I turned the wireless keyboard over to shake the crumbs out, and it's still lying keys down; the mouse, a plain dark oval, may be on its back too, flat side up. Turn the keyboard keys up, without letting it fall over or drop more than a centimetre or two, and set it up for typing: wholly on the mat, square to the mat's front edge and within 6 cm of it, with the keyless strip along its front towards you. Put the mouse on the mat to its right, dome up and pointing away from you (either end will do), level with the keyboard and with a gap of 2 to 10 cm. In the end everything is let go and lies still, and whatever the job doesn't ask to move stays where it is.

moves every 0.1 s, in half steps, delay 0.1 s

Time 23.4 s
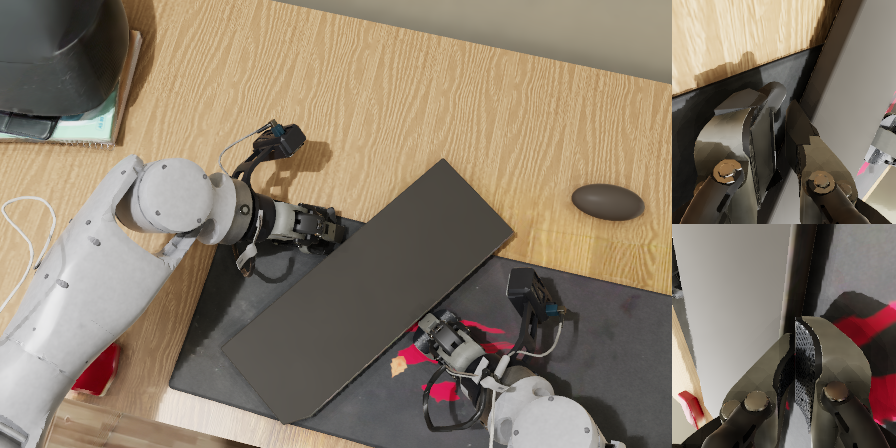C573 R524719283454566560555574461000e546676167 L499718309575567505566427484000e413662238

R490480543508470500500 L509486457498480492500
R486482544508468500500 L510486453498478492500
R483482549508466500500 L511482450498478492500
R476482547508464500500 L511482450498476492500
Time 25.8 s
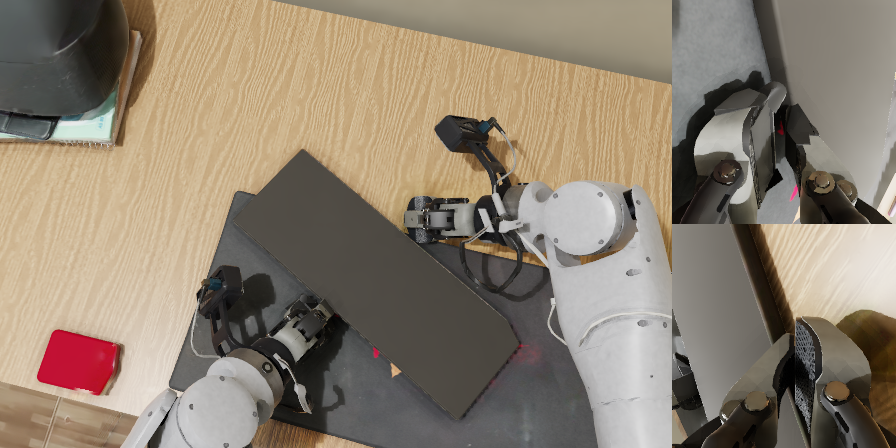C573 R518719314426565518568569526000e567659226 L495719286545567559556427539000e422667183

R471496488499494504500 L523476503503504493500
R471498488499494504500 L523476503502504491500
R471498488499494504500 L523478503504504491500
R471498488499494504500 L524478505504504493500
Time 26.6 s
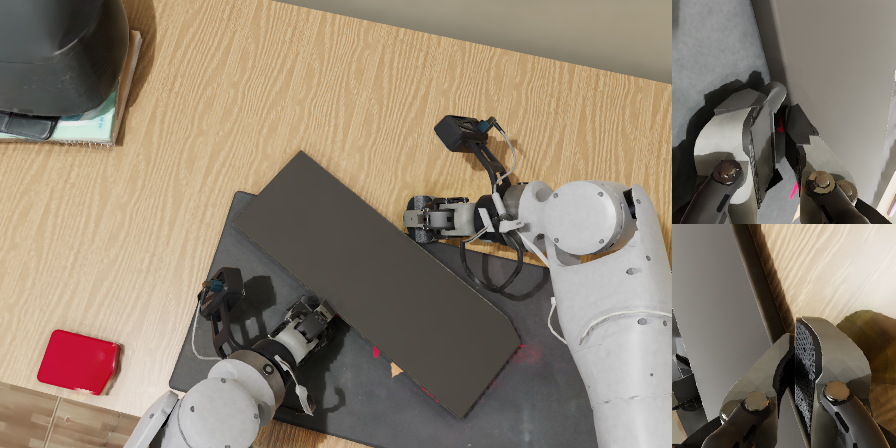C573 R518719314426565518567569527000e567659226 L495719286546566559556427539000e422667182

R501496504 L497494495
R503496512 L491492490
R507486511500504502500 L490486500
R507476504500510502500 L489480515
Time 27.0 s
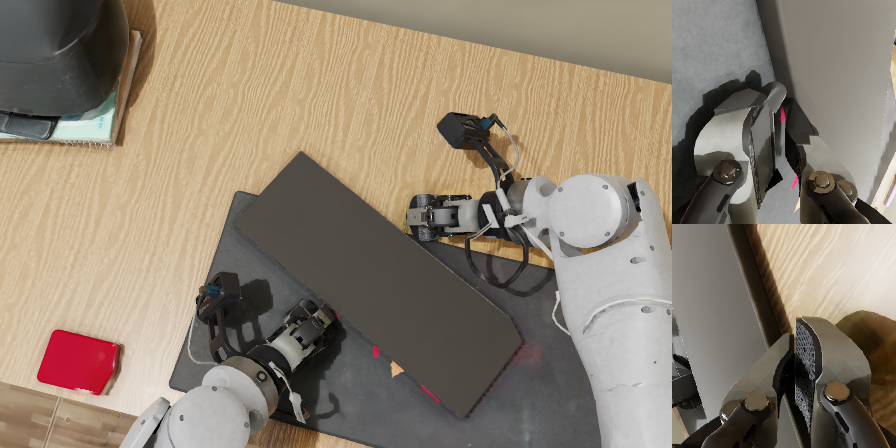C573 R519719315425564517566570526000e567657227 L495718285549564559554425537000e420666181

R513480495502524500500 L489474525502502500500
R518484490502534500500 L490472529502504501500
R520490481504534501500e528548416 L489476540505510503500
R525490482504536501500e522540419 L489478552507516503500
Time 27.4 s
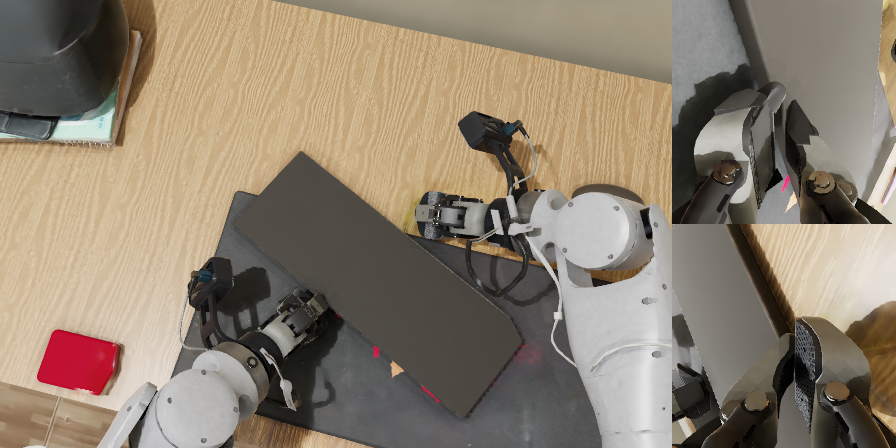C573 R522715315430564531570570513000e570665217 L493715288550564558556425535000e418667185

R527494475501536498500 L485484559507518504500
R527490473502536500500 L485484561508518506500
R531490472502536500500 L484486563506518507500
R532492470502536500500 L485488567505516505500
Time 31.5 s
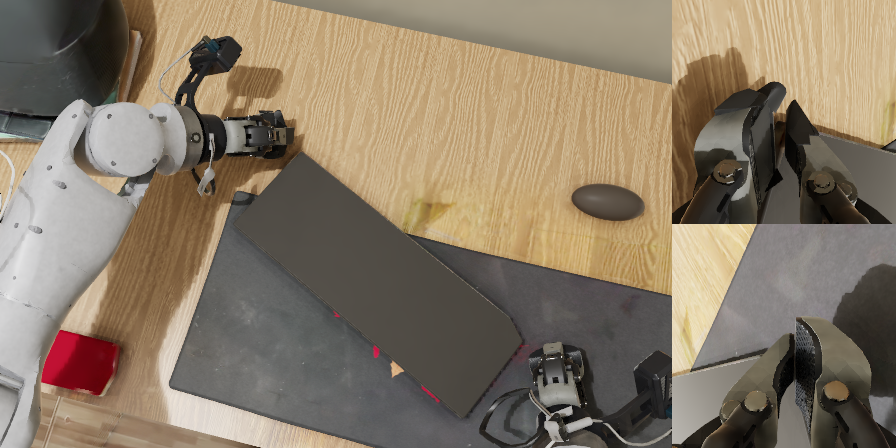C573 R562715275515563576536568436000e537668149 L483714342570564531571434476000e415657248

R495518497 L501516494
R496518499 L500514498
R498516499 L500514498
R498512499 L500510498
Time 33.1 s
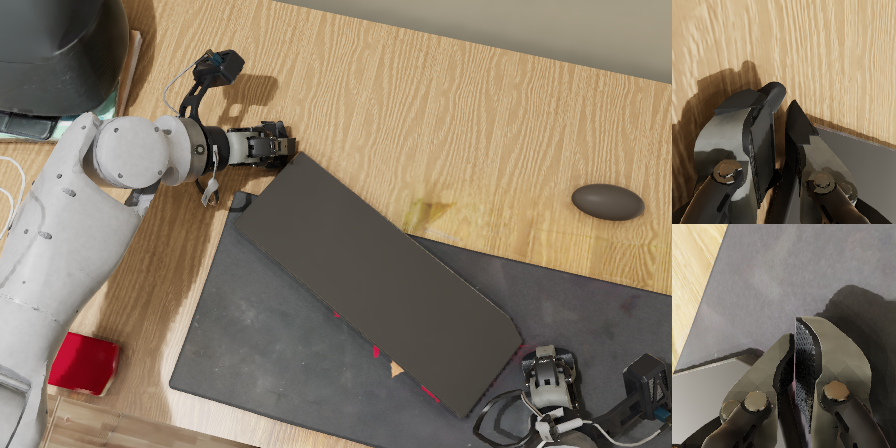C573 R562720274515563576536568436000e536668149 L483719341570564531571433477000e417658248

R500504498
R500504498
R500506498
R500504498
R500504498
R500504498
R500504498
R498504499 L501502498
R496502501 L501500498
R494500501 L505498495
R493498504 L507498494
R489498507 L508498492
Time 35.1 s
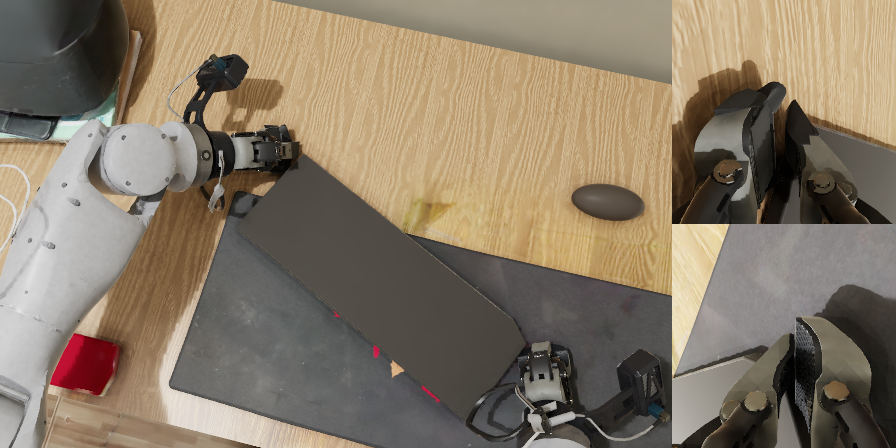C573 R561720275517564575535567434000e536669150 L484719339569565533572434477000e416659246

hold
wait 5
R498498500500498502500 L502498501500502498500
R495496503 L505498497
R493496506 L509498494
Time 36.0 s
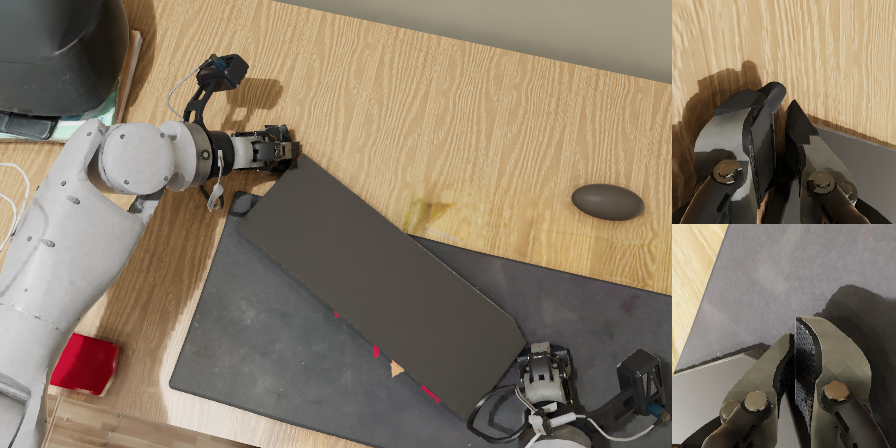C573 R560720275516564575535567435000e537669150 L484719339570564532572434477000e416659246

R489494507 L511498493
R485494508 L516498490
R482492510 L520498487
R482492510 L519498485
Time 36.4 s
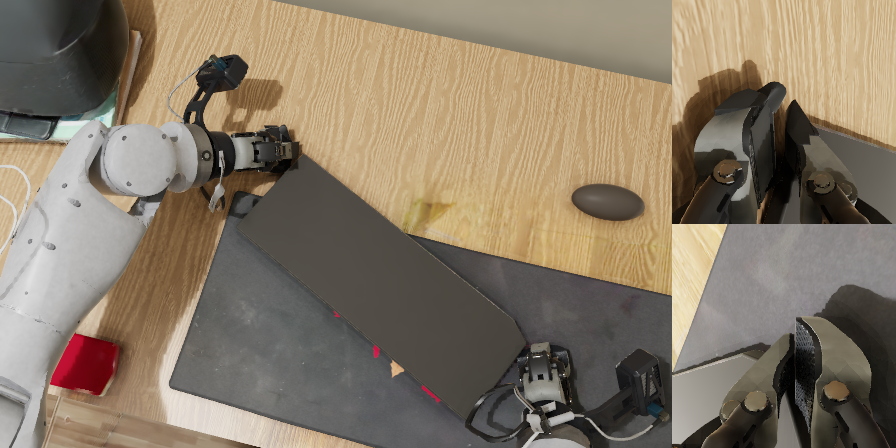C573 R560720275517565574535566434000e537669150 L484719339569565533572435478000e416659246

R482492510 L519498485
R482492510 L520498487500506498500
R482492510 L520498487500506498500
R482492510 L520498487499506496500
R482492510 L520498487499506496500
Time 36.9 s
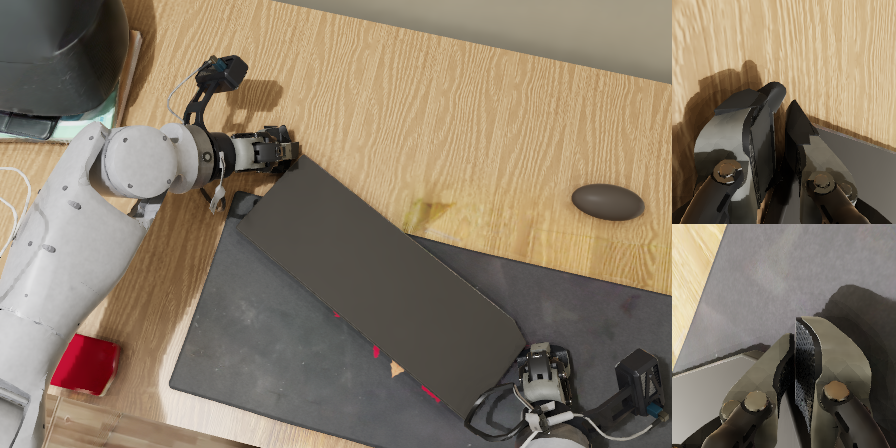C573 R561720275517565574535566434000e537669150 L484719339568565534573435478000e416659245

R482492510 L520498487
R482492510 L520498487
R482492510 L520498487
R482484510 L520490487
R482478510 L520482487
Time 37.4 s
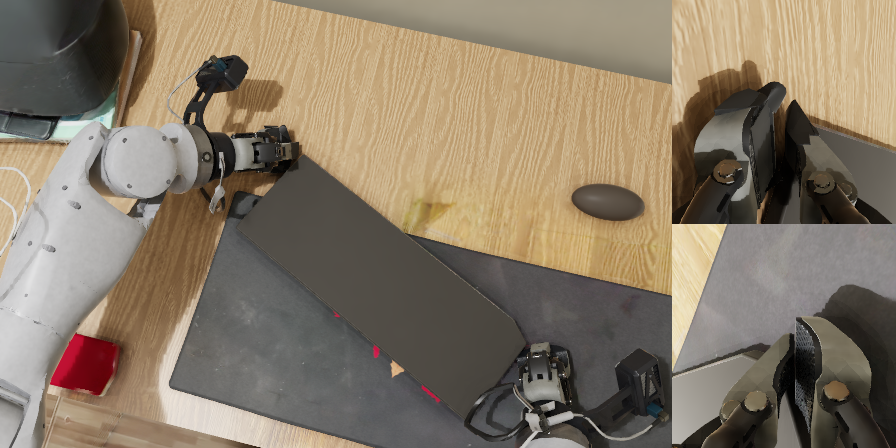C573 R561720275518565574535566433000e538669150 L484719339568565533573435477000e415659245

R484458528501490506500 L510462490496498499500
R486442544498484509500 L502448491492492502500
R493434567498478511500 L497444495491488504500
R498440579498474511500 L492452492490484502500
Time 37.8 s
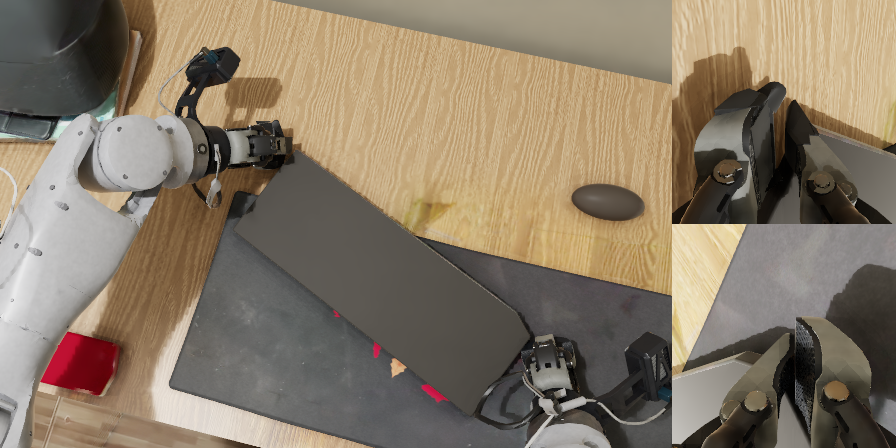C573 R560715278511570571536563432000e542672155 L481713339563569535576437486000e413659244

R497456558501482506500e523520564 L506468488496494499500
R495462557499482504500e516516570 L504472483494492499500
R487464567494476512500 L492468481488484503500
R490462556499482506500 L505472485494492499500
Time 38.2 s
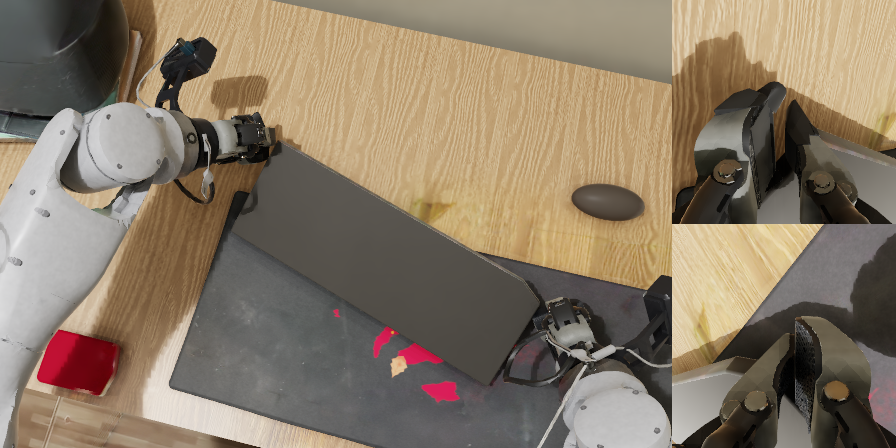C573 R562709288499574567542561433000e551676169 L476708339555574539580440500000e410659242

R488462554497480505500 L505470478491492498500
R477464561490470510500e538496600 L489466470486482501500
R481462552496478507500e508496578 L502470475491492498500
R481456535505486505500 L510466473501496494500
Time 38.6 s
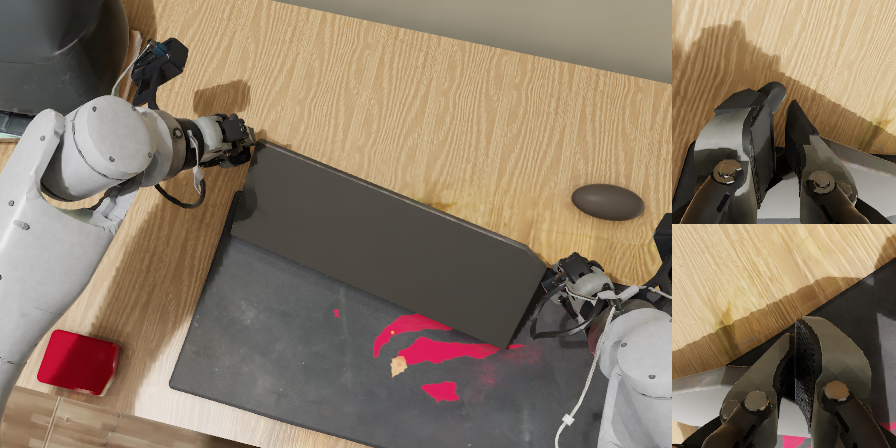C573 R563704298488578562549558435000e561677184 L471703337548578540581443514000e406659239

R471454525507482504500 L502458465503492493500
R473450517520484497500 L508452465518496490500
R475450506533488492500 L516452474531502485500
R474460494536492496500e436508447 L516462470533502484500
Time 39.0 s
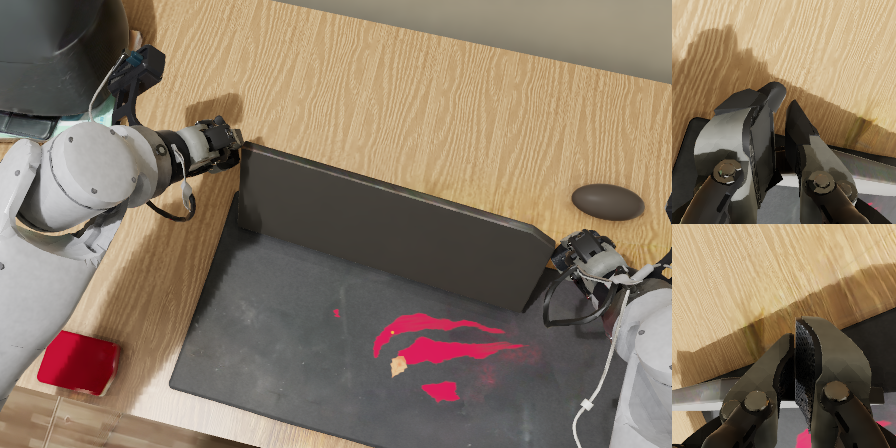C573 R563696303487572568556562445000e561677186 L468695333547572551578439514000e403661231

R473466492536492496500e436504445 L515464468533502484500e509526414
R475472489536494496500 L517470465533502484500e512524411
R473474488536492496500 L515474466533502484500
R472482486534492496500 L514480462534502486500
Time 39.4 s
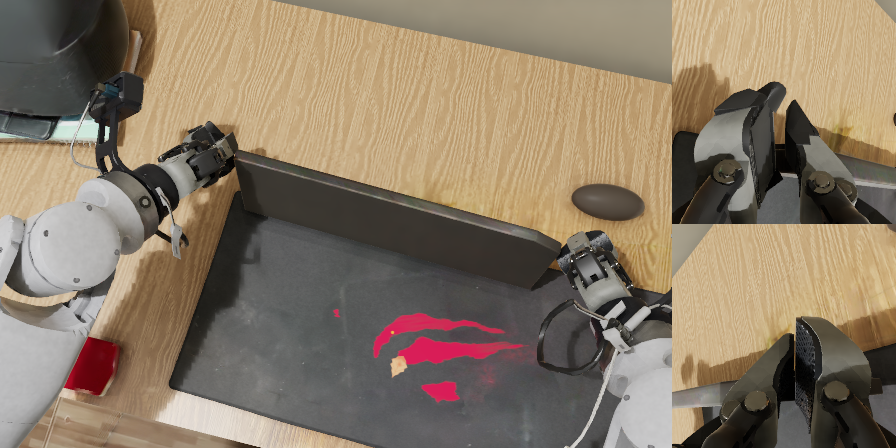C573 R563689302490552585563569465000e551677174 L467689330551552568573432498000e403665214

R472484486536492496500 L514482462534502486500
R474488484536490496500 L513488460534502486500
R474494484534490496500 L514490462534502488500
R475500481534492494500 L516496461534504488500
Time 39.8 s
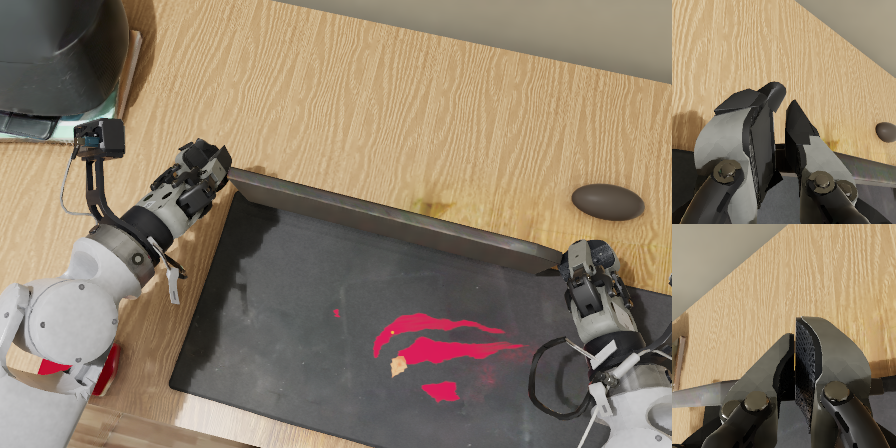C573 R563685300490528595568572486000e547675163 L466685325552528580568430480000e405665199

R475502479536494494500 L516500463534504488500
R474508477536494494500 L516506463534504488500
R474510477536494494500 L517508465534506488500
R471514462514494499500 L511514450513506495500
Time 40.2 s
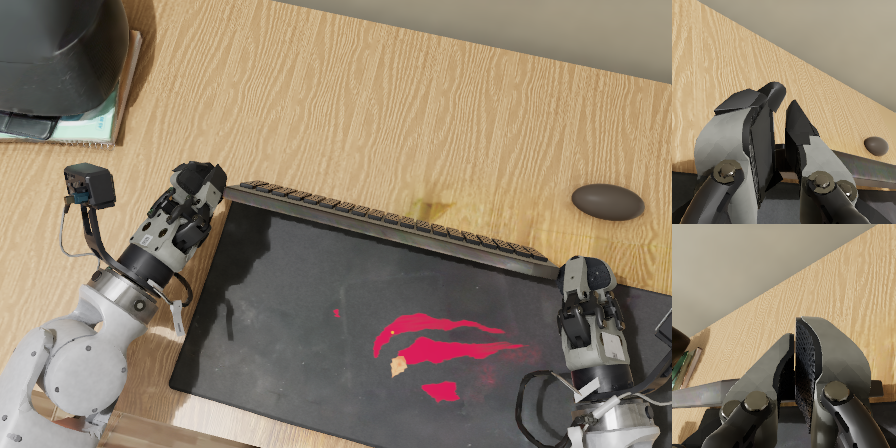C573 R562685296490502599573568506000e546673155 L465684319553502585564433462000e407665191

R465516446493494504500 L507516435492506500500
R462508435481494506500 L503508425482506502500e489470435
R462508433475496508500 L503506423475506506500e489464433
R466500450483496506500 L507500441480506503500
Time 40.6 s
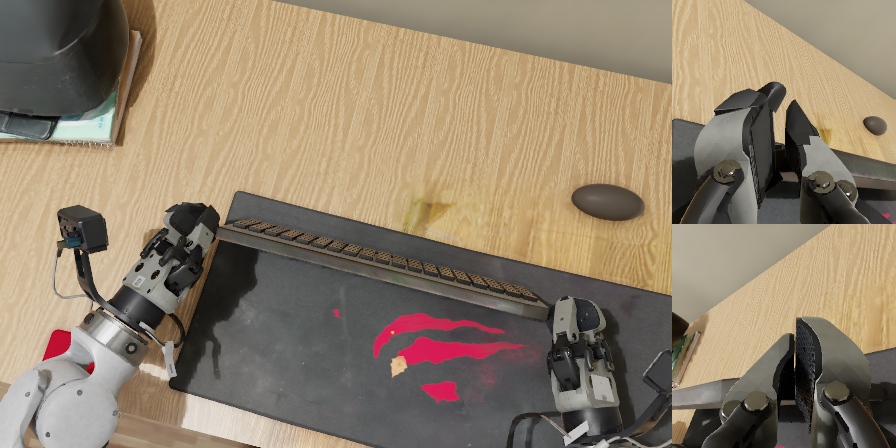C573 R559690284490510599572569500000e544668146 L462689308553509585565431467000e405661182

R466504452481496508500 L505506443480506503500
R465514445474496510500 L503516434474506504500
R467508456481494508500 L506512445480506503500
R468510458481494508500 L506516447478506503500
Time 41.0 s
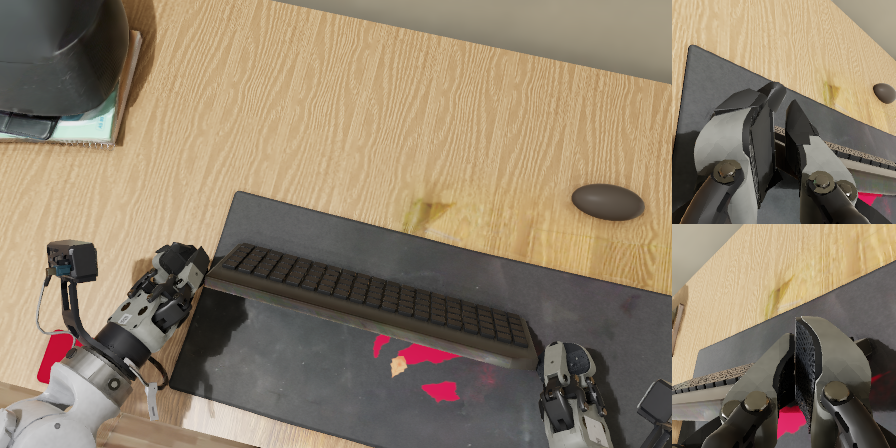C573 R557694273491527596569571487000e540661136 L460693297552525582568429479000e402654172

R466524450474496510500 L506526437470506505500
R470514466481496508500e479478482 L510518453480506503500
R469518470481496508500 L509522457478506501500
R468532460472498511500 L508538447468504503500
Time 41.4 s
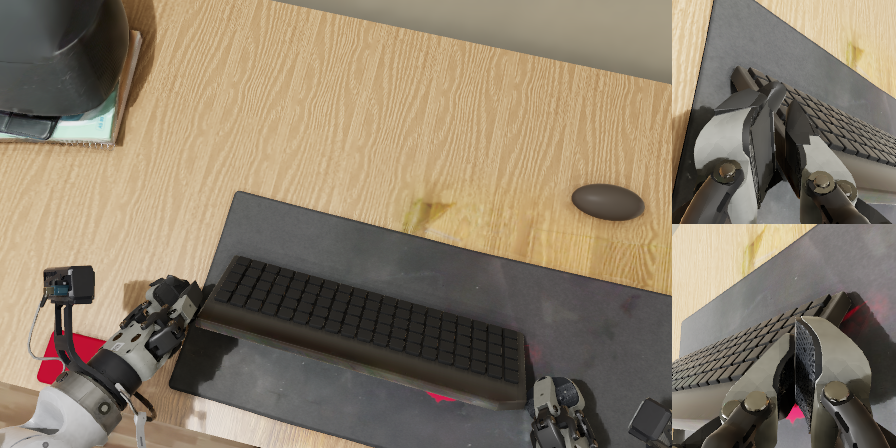C573 R554700263490543590566570474000e538657131 L457699288551541576571430491000e400649168

R472520476481496508500 L512520462482504502500e502492489
R473516488486496509500 L515518474484506500500
R472526486480496511500 L514530472476506502500
R471522488483496508500 L515526476478504501500
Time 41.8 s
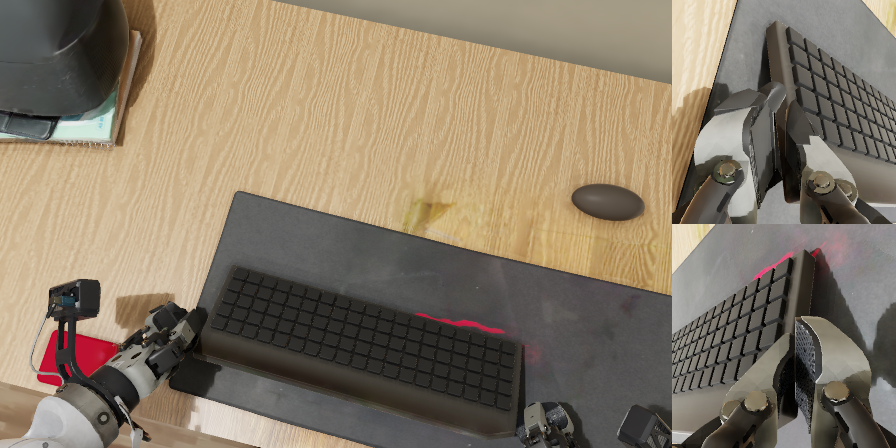C573 R553708256489558580563567460000e537655130 L456707281548557567574433504000e399647167

R474518496489496507500 L519518483487504499500
R475516498494496508500 L519516485491506496500
R475516500496494507500 L519516485493506496500
R476510502497494507500 L520508489495504495500
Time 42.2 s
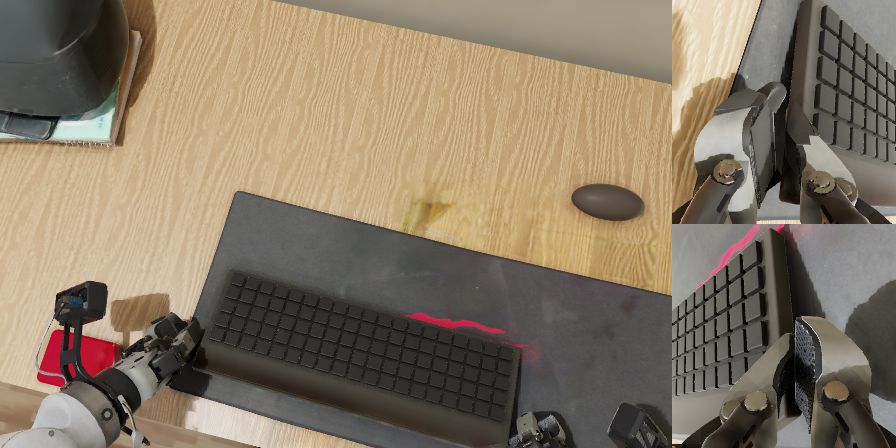C573 R552713254488565575561564454000e537656131 L455713278547564561576435510000e398648168

R478508503499496506500 L522506491497504495500
R478508503501496506500 L522506491499504494500
R478508503501496506500 L522506491501504494500
R478504503501496506500 L523502493501504496500
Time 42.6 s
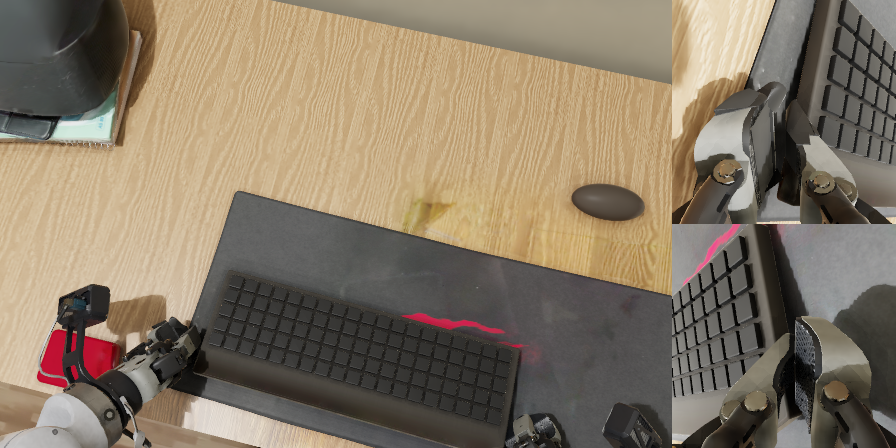C573 R551716253487566574561564453000e537657132 L454716278546565560576436512000e398649169

R479504505503496505500 L523502493501504496500
R479506505503496505500 L523502495501504494500
R479502505501496506500 L523498495501506494500
R479496505501496506500 L524494497501506494500
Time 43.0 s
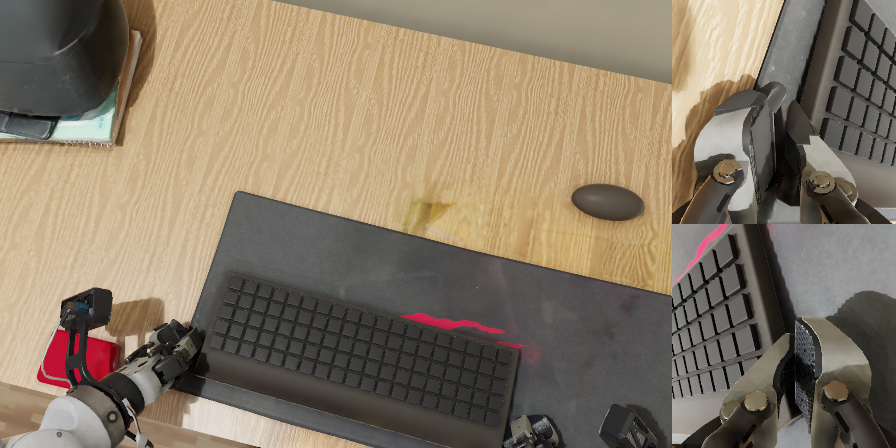C573 R551718253487566574561564453000e537657132 L454718277546565560576436511000e399649169

R479494505503496505500 L523492495501504494500
R479494505503496505500 L523492495499504494500
R479494505503496505500 L523492495499504494500
R479494505501496506500 L523490495501504494500
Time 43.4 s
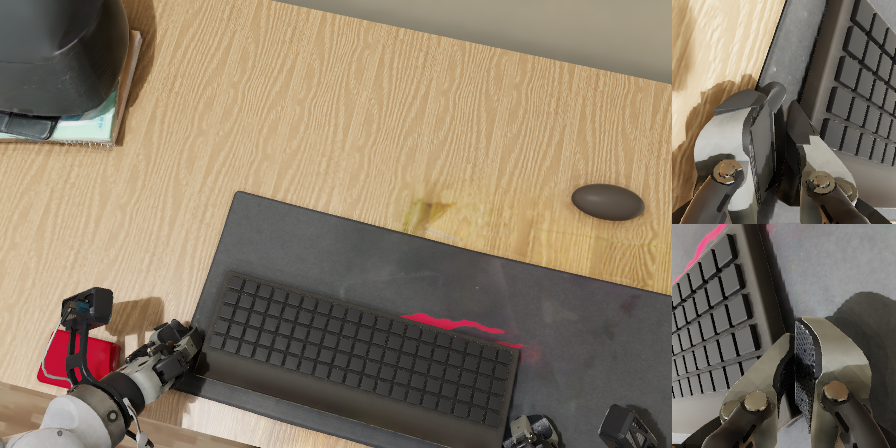C573 R551718253487566574561564453000e537657132 L454718277546566560576436512000e399649169

R479494505501496506500 L523490495501504494500
R479494505501496506500 L523490495501504494500
R488496503503496505500 L514494497501504494500
R498498500503496505500 L501498498501504494500
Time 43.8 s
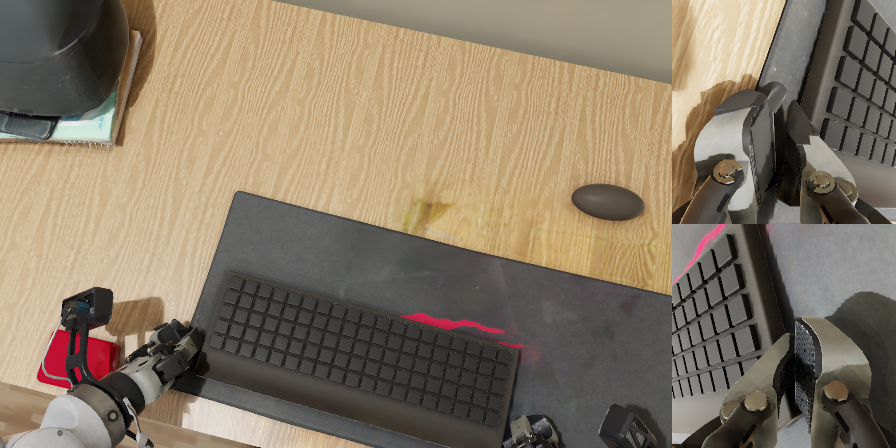C573 R551718253487566574561564453000e537657132 L454718277546565560576436511000e399649169

R504496499 L494496499501504496500
R510496498 L486494503
R525480509495502497500 L483482508
R535466519490504492500 L483470508
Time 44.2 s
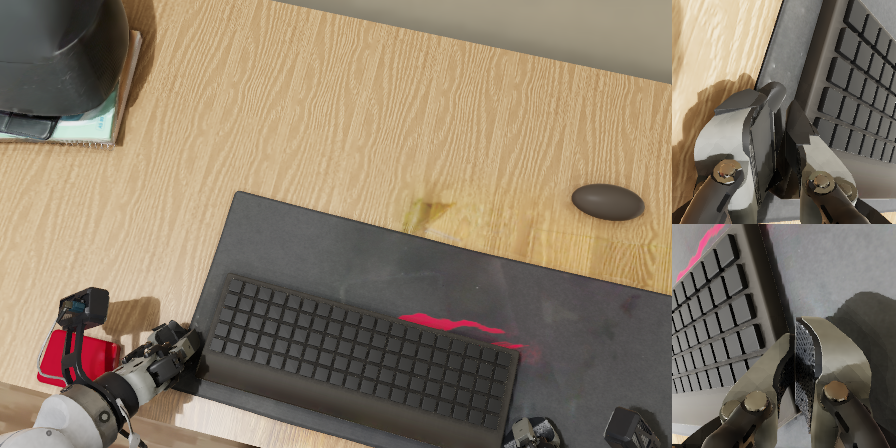C573 R552718252484567573560565453000e539658133 L453717277549564559574434510000e398648169

R543460543490506490540 L481458508
R546470559485510489540 L479454507
R542470568487508489540 L477454507
R539474573490508490540 L475456506
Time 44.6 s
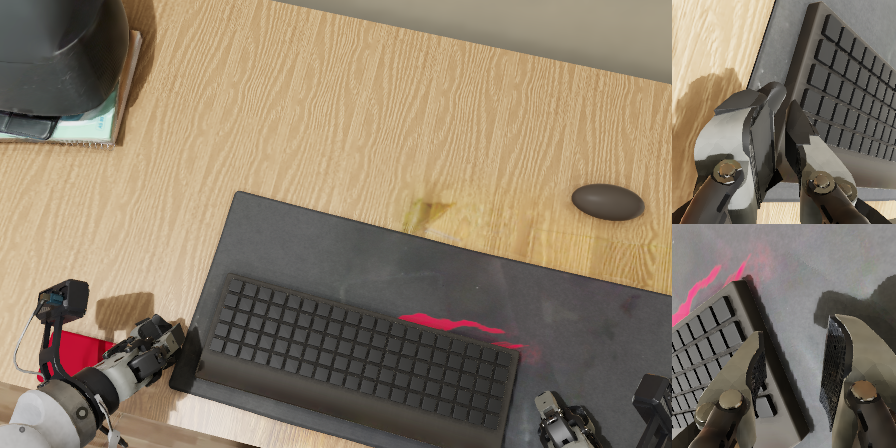C573 R561714258493577564560554442037e544666142 L450709278549564559574434510000e395645168

R539482573488510491540 L473460506
R538484573488508491533 L471462507
R528484557494504491517 L477472505
R530486557494506491506e506518581 L472476504
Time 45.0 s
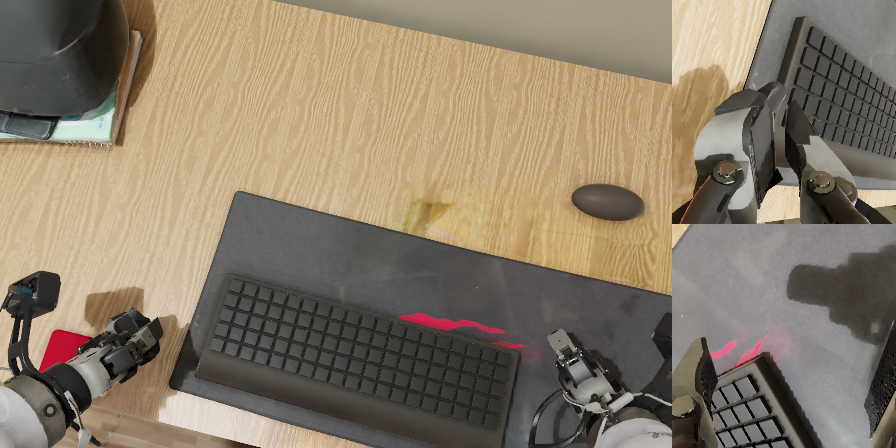C573 R568712270502583555559544432087e552675160 L446702278549564559574434510000e393642166

R533492562488510493500e500518598 L468474503
R532488575488512494500 L463472507
R524488558493506496500 L473478506
R526488558492506494500e488498583 L479484505
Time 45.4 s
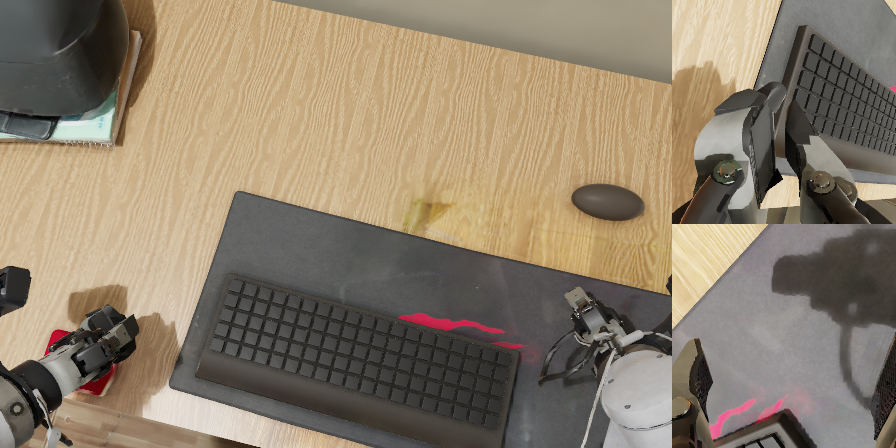C573 R574712281509588547556534425090e554677178 L440698278549564559574434510000e392639165

R533492562488510491500e475492598 L481486505
R523490575490512494500 L477488505
R520490559493508496500 L482490504e505502497
R519492557490508494500e478478581 L488496503e506504499
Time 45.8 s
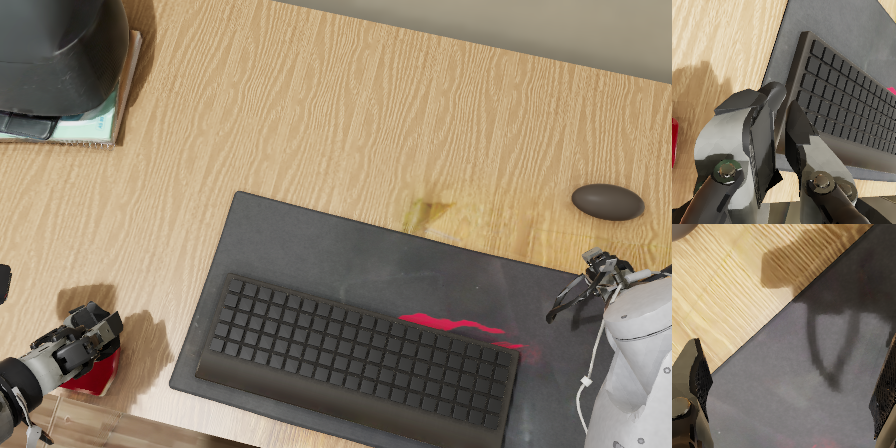C573 R581711292518591538553524418090e553676195 L436695279550564559574434510000e391638165

R526492566490512492500e468468594 L495496505
R515492574489512496500 L497498505
R515490556493510496500 L497498503
R515490554492510494500e477458571 L497498503
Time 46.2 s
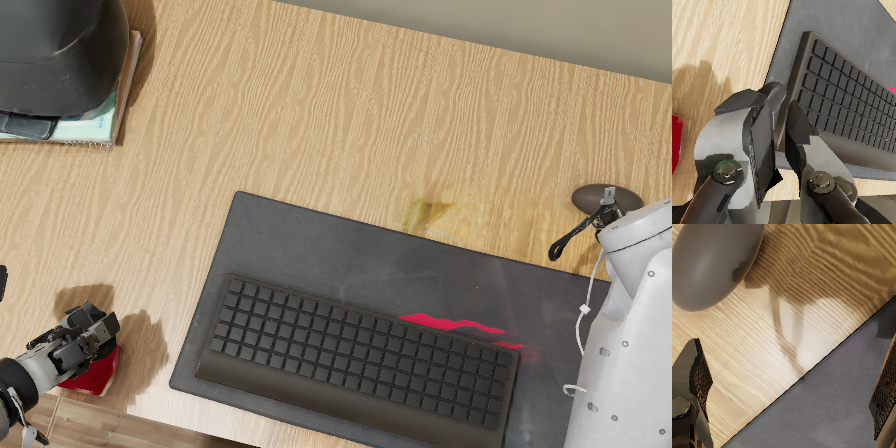C573 R586711303526592528547514413090e551670212 L436695279549564559574434510000e392638164

R515496554490510492500e471450577 L497498503
R499494556493508497500
R502492545493508496500
R508494535495506495500
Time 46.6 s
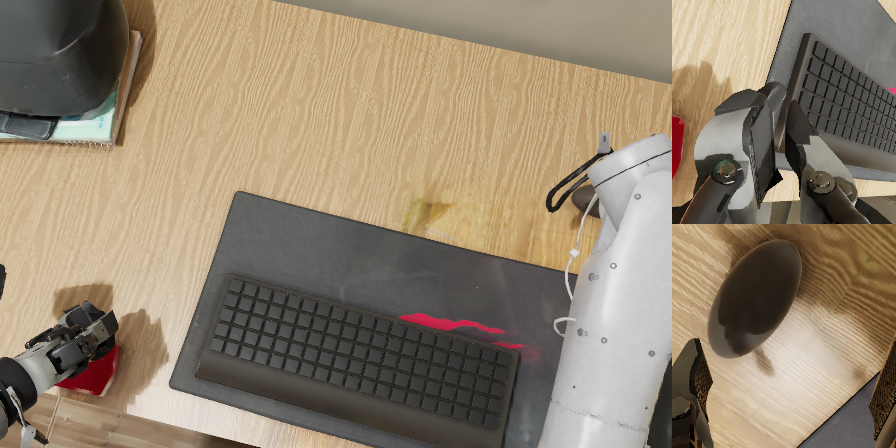C573 R589711312532593520541505409090e548661224 L435695279549564559574434510000e392638164

R503494522e476468530
R502498516498502499500e469470528
R488504519499504502500
R494500520498504500500
